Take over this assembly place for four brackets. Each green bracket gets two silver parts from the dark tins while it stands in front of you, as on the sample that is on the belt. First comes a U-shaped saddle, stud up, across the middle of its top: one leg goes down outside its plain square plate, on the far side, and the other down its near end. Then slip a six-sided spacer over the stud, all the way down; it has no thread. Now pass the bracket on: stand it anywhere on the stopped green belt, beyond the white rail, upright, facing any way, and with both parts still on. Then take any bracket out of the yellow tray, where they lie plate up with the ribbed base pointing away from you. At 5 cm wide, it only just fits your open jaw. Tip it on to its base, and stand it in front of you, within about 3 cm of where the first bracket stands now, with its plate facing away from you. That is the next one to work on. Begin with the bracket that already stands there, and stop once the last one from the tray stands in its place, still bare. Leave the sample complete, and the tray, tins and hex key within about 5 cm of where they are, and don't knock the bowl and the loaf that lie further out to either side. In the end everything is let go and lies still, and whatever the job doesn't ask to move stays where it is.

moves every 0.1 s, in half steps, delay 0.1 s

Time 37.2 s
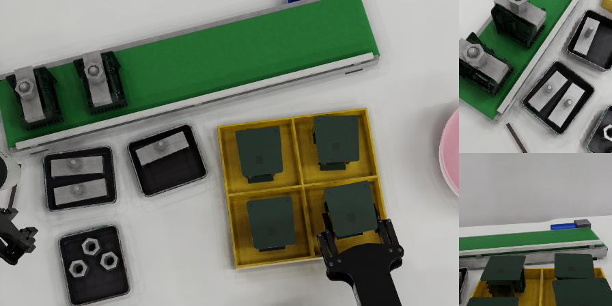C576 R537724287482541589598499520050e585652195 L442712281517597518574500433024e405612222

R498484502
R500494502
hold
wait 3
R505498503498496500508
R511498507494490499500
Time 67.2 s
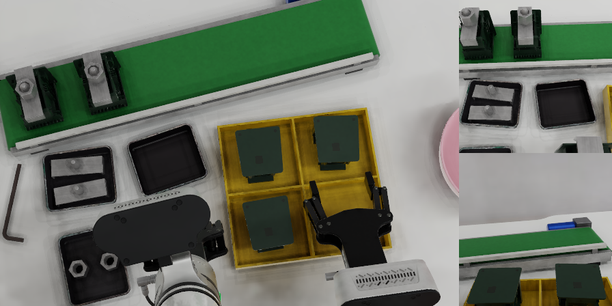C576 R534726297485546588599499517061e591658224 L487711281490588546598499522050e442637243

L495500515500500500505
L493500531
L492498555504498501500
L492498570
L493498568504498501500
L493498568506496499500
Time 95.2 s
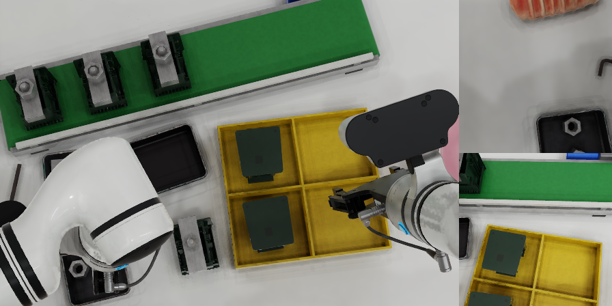C576 R539707292489595530593500536061e598614282 L463719273480598498487499599032e436629246

L486502497498490502500
L490500498
L497500497
hold
hold
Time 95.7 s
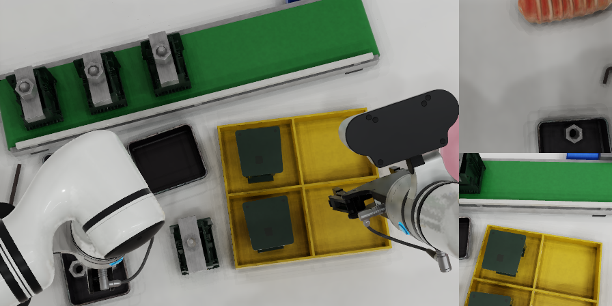C576 R539707292489595530593500536061e598614282 L461719273480598497482499598032e436629246

hold
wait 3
L492508498
L486518497
L474538496
L466550498
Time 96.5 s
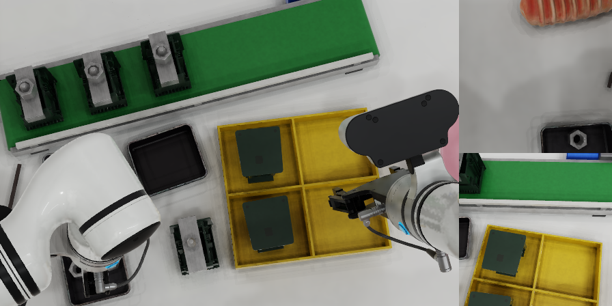C576 R539707292489595530593500536061e598614282 L460722272480598496482500598032e435630245

L470552497
L482548500
L494540501
L498534502
L502524502
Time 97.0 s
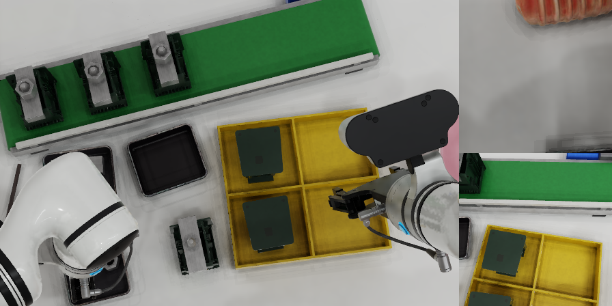C576 R539707292489595530593500536061e598614282 L454733271479598496482500598032e434634241

L502518502
L502508502502502500468
L502504502502502500468
L502502502502500498480
L502502502502500498482
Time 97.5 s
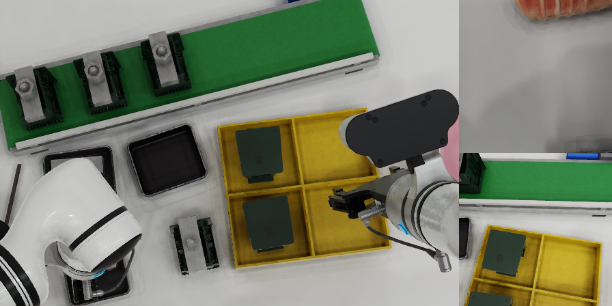C576 R539707292489595530593500536061e598614282 L454735271479598496482500598019e435635241

L502502502500500498482
L502502502500500500482
L502490502
L502478502
L510456502500510500490
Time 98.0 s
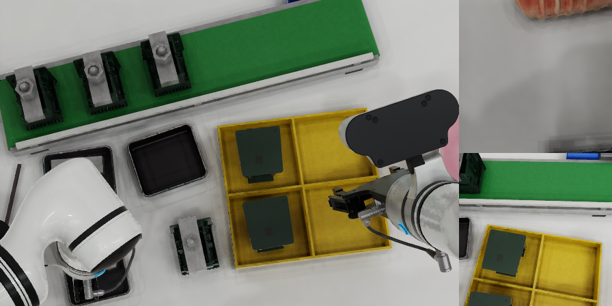C576 R539707292489595530593500536061e598614282 L455734271479598497482500598019e435635241

L518442502500518500490
L536438504500528500490
L544440506500536500490
L554448506500540500490
L556456507502540500490
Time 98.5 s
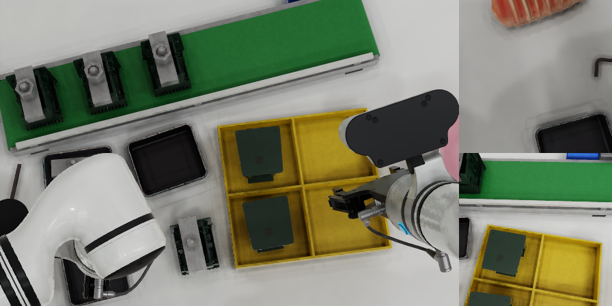C576 R539707292489595530593500536061e598614282 L463721272479598501504500600019e435630246

L567466505500540500490
L569474503500540500490
L545486502500526500490
L541486501500524502490
L546484504500528502490
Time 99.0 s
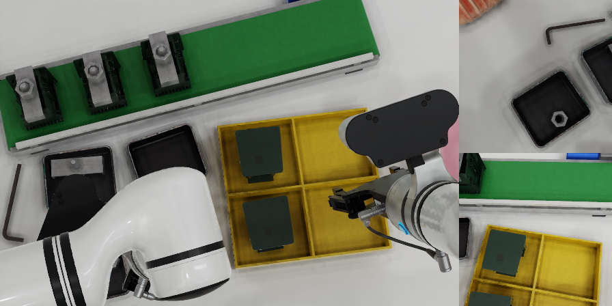C576 R539707292489595530593500536061e598614282 L477714274481598508533499594019e443626251

L545486502500524500490
L532488503500518500490
L530488503500518502490
L528490502500516502490
L522492501500514500490
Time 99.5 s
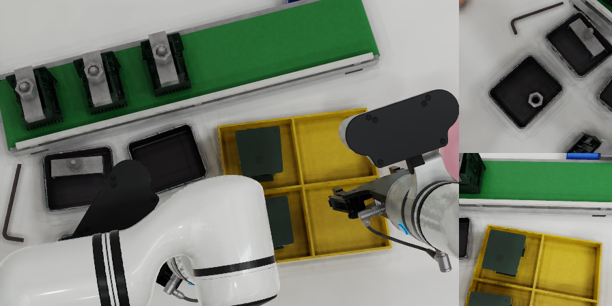C576 R539707292489595530593500536061e598614282 L487711275482598511551499586019e450624254

L516494502500510500490
L512494501500508500490
L513496499500506500490
L514496501500508500490
L516496502500508500490
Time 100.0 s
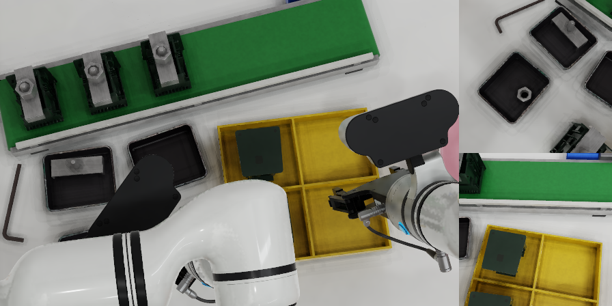C576 R539707292489595530593500536061e598614282 L491710275483598513557499582019e453623255

L512496501500506500490
L508496500
hold
hold
hold
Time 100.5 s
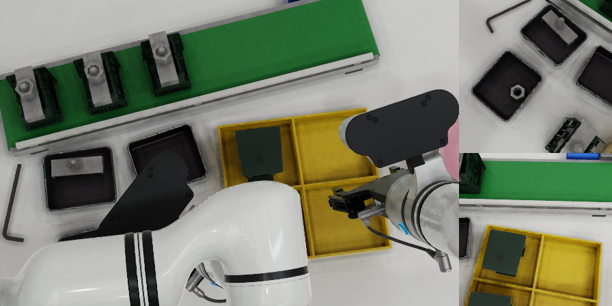C576 R539707292489595530593500536061e598614282 L493709275484598513560499580019e454623256

hold
L495502503
L490504508
L487510511
L487514511
L492518508
L497520505
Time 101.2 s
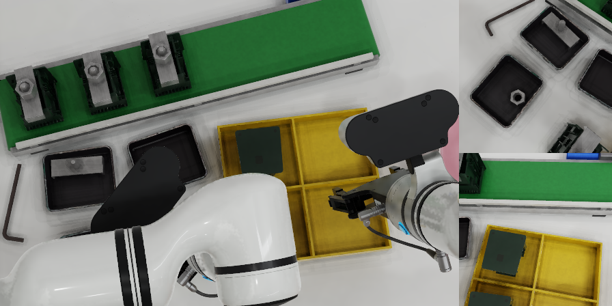C576 R539707292489595530593500536061e598614282 L491711277483598513560500580019e453623255

L502524502
L502528500
L502530500e504502499
L502530500e506500501
Re507506495 L503522503
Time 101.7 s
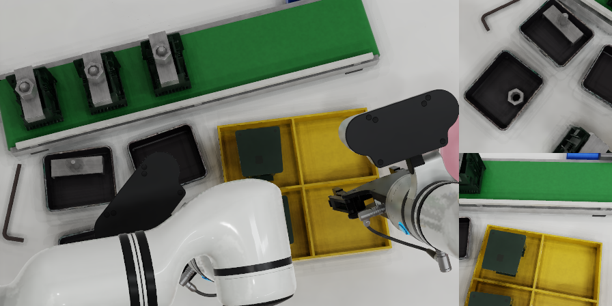C576 R539707292489595530593500536061e598614282 L490718277483598513560500580019e454625255

Re507508495 L504516501
L503508503500502500514
L502502502500502500514
L502500502500500500512
hold
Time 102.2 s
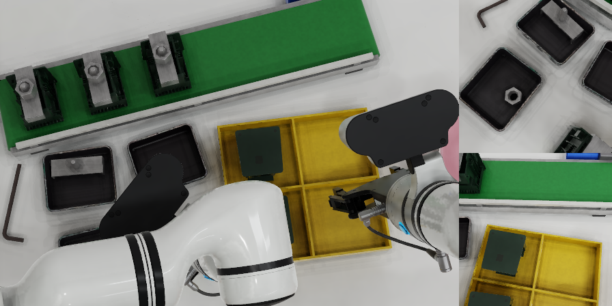C576 R539707292489595530593500536061e598615282 L491720277483598513561500580031e455626255

hold
hold
hold
L502488498
L505476497
L497460497500506500500
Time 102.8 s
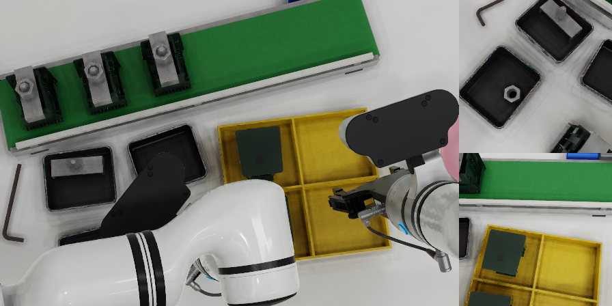C576 R539707292489595530593500536061e598615282 L492719277484598513561500579032e454625255

L488450499500510500500
L472464506502522502500
L461482510502532502500
L453496510502536502500
L452500512502538500500
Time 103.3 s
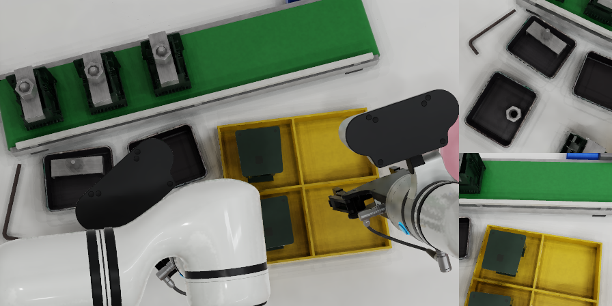C576 R539707292489595530593500536061e598615282 L487711278486598516575500567032e447620256

L452502512502538500500
L452500514502538500500
L454500512502538500492
L452500512502536500492
R485502493 L452500512502536500495
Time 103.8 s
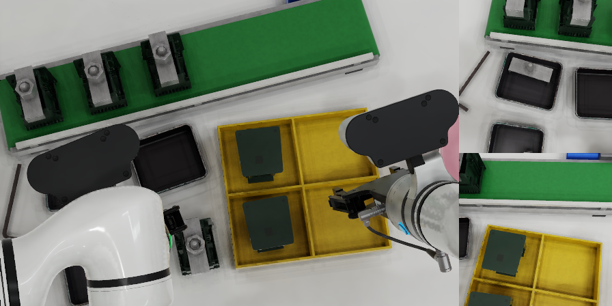C576 R539707292489595530593500536061e597616282 L476711281492598521593500536028e432614252

R471504485500502500500 L450500511502538500500
R450506476500504502500 L457502509500532500500
R439510472498506500500 L462502506500526500500
R435510469 L468500507500522500500
R435510469498504500500 L466500507500522500500
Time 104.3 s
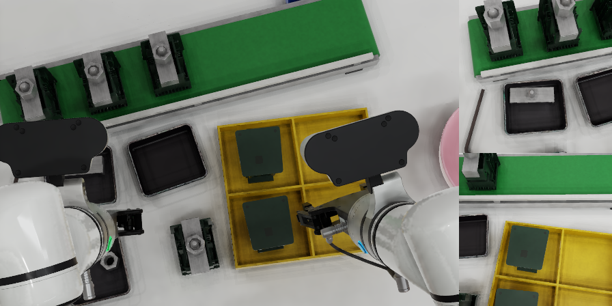C576 R529709287490595530595500532061e586621283 L466712283499597523600500505025e421609246

R435510469500506500500 L468502507500522500500
R433510468500506500500 L465502509500522500500e473494473
R457506480 L476500505500514500500e482502480
R457506480498502500500 L476500505502512500500
R448508476498506498500 L476500507502520500500
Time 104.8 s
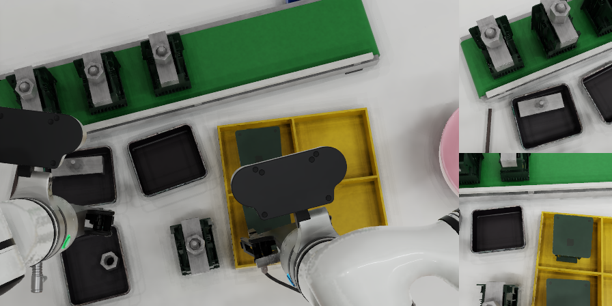C576 R515711280491595530596500528061e569627280 L459712285503597523599500485025e415606241

R432510466 L466502507500522500500
R458506478 L474502504500512500500
R458506478500504500500 L474500506500512500500
R448508476498508500500 L474500506500522500500
R439508470 L463500508502520500500e484500480
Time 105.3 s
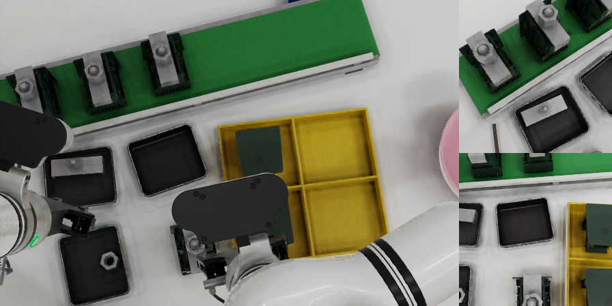C576 R502713274493595529597500524061e555629276 L454712286508597522594500466025e412603238

R463506483 L474502504500510500500e487508483
R473506486500502500500e462478494 L472502506500516500500
R474504488e462472495 L466502507500526500500
R477502491 L465500509500516500500
R491502496 L472500508500512500500
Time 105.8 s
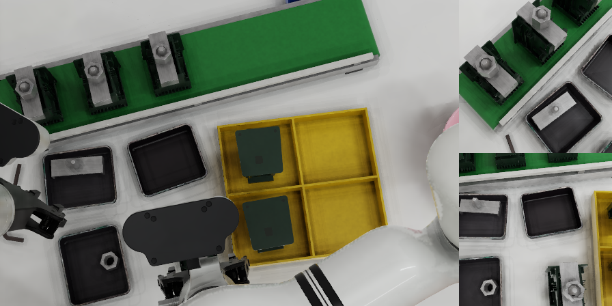C576 R493714269493596528597500522061e544627272 L447712287512597521586500448025e409603234

L478500507500516500500
Re488474508 L476500505500512500500
Re486468509 L477500503500510502500
R501498506 L480502499500510502500
L480502499500510500500
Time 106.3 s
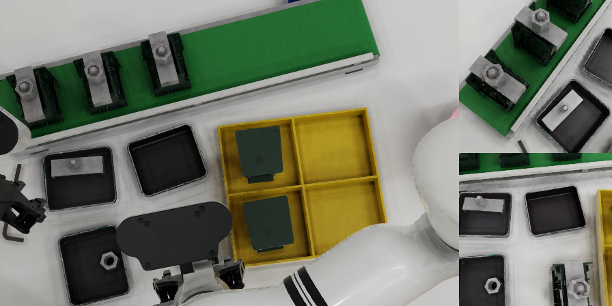C576 R492715269493596529597500523061e542624272 L443712289515597520578501437025e409603233

L480502498498510500500
Re487474505 L484502498
Re488474506 L492502498
R499498504 L499502496
L497502495
